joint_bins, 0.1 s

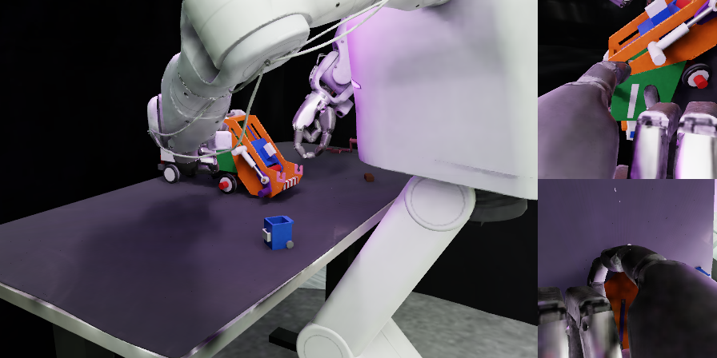R joints 125 -20 -79 106 -49 -21 7, 351 -140 72, -37 19 -91, -91 -28 31, 0, tips -32 -92 190, -31 -96 190, -18 -75 99, 1 -78 91, 19 -87 80. L joints 61 -66 7 96 -24 13 -8, 422 137 146, -11 -98 -16, 64 5 -76, 25, tips -43 79 196, -41 111 196, -17 75 101, 3 76 93, 21 82 84. Camera -227 922 338, 54 -80 -26, -83 -56 0

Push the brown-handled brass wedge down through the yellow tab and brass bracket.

130 130 125 131 124 126 126 0 128 128 128 128 128 128 128 128 128 128 128 128 128 128 128 131 128 128 127 125 133 125 75 128 128 128 128 128 128 128 128 128 128 128 128 128 128 128
